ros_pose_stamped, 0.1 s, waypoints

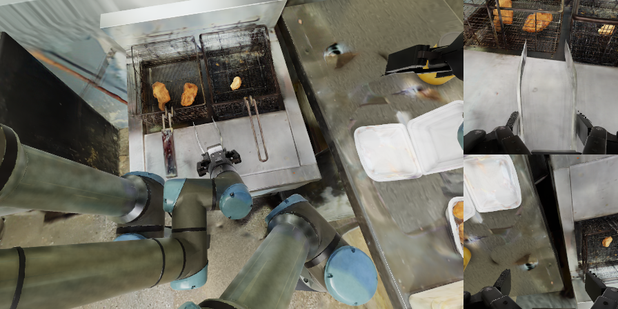R 373 -306 419, 50 -1 -87, 1 100 -1, 87. L 324 94 35, 62 27 -74, 39 -92 0, 69. Camera 75 0 759, 33 5 -94, 5 -100 -3
right_pose: {position: {x: 0.3730, y: -0.3064, z: 0.4192}, orientation: {x: 0.003, y: 0.966, z: -0.004, w: 0.257}}
right_gripper: {position: 0.0872}
left_pose: {position: {x: 0.3240, y: 0.0943, z: 0.0350}, orientation: {x: -0.913, y: -0.187, z: -0.354, w: 0.075}}
left_gripper: {position: 0.0690}

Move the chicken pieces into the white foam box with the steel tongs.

left_pose: {position: {x: 0.3131, y: 0.0886, z: 0.0567}, orientation: {x: -0.913, y: -0.191, z: -0.353, w: 0.072}}
left_gripper: {position: 0.0686}
